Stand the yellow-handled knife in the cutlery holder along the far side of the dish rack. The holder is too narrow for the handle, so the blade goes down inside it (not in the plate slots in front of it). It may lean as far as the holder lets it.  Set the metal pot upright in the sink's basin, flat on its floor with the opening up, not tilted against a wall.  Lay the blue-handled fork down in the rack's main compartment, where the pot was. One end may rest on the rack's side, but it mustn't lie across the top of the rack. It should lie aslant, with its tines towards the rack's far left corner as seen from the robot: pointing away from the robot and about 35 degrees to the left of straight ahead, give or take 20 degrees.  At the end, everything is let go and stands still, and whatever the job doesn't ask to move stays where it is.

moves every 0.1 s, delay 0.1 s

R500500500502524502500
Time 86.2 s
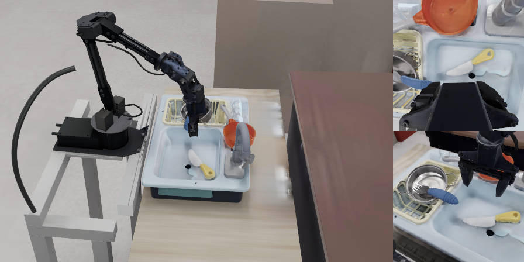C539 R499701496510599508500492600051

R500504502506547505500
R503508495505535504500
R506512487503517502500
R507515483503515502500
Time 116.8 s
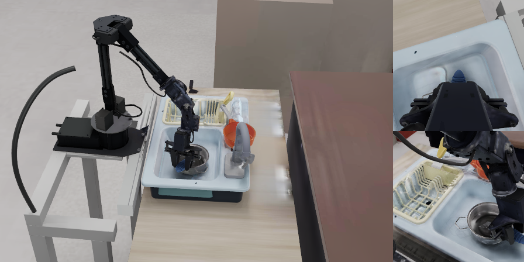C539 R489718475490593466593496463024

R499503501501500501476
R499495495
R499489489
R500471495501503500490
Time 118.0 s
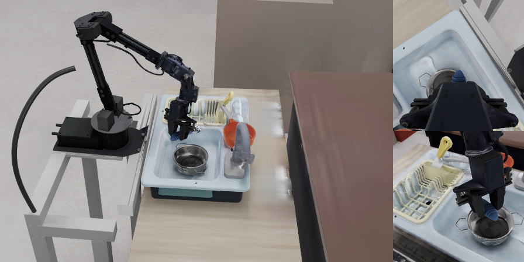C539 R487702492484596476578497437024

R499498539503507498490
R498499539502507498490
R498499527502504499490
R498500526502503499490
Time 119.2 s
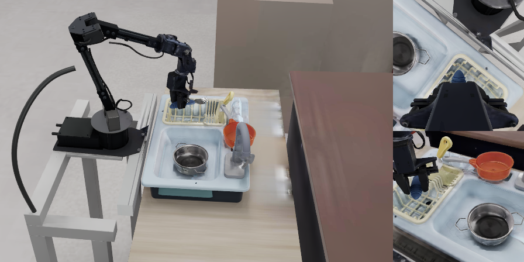C539 R486705526487598488556497417024

R497525504
R498520504
R498512503
R498511502
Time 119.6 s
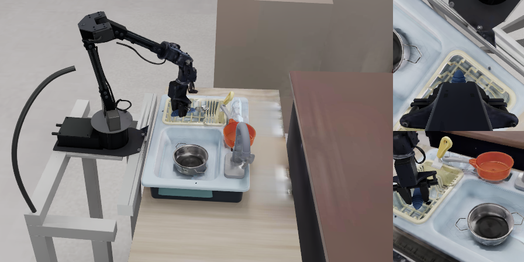C539 R486713528486598488556498417024

R498511502
R498511502
R499509502
R498509502
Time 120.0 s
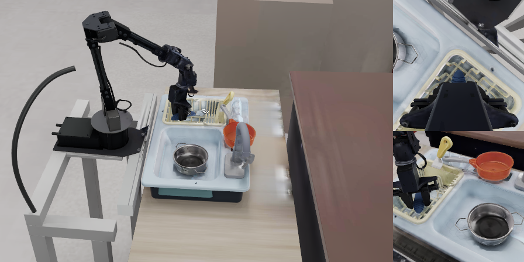C539 R486717528486598488556498417024

R498510502
R498510502
R498508502
R498506502
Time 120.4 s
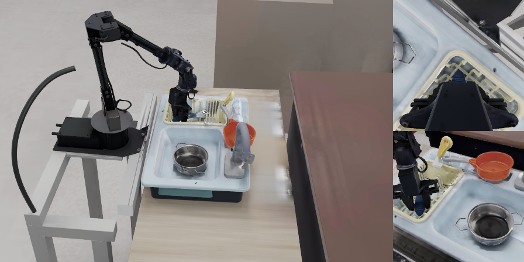C539 R486719528487598488556497417024

R498504502
R498504502
R498504502
R499503502
R498503502
R499503502
R498504502
R499503502
R498503502
R498503502
R498503502
R498503502
R498503502500499501514
R499503502500499501509
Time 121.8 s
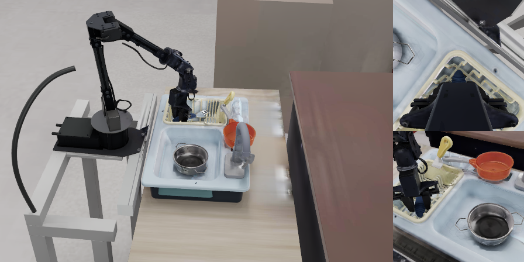C539 R486720528486598488556498417025

R499502501500499501507
hold
hold
hold
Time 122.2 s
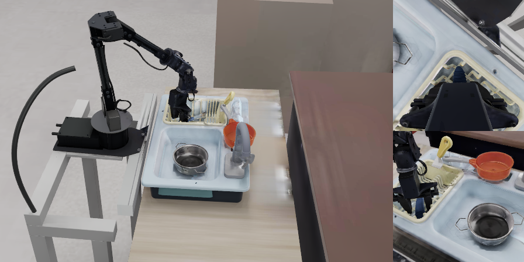C539 R486720528486598488557498418033

R501481502
R503462503
R502451501501500499518
R503444501502500496518
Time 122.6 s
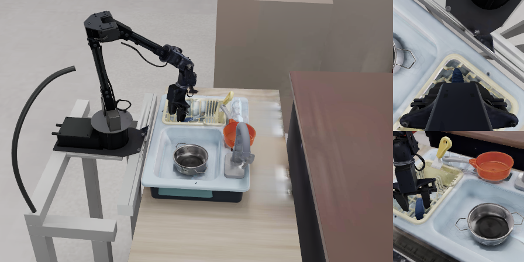C539 R484711528481597486556499417040

R503465500501500497510
R504487501501499497500
R502496500
R502496500
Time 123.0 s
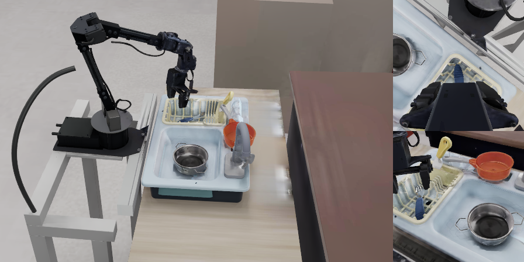C539 R484703528483598487555499417050

R502497500
R502497500
R502496500
R502496500
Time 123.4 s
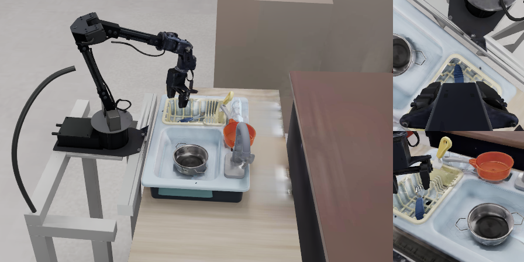C539 R484703528483598487555499417050

R502497500
R502497500
R502497500
R502496500
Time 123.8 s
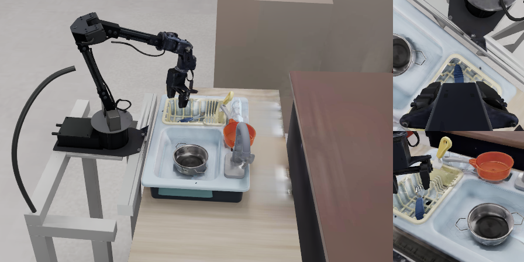C539 R484703528483598487555499417050

R502496500
R502497500
R502497500
R502497500
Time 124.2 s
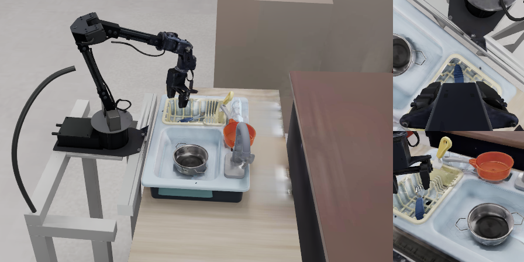C539 R484703528483598487555499417050

R502496500
R502496500
R502497500
R502497500
R502497500
R502496500
R502496500
done
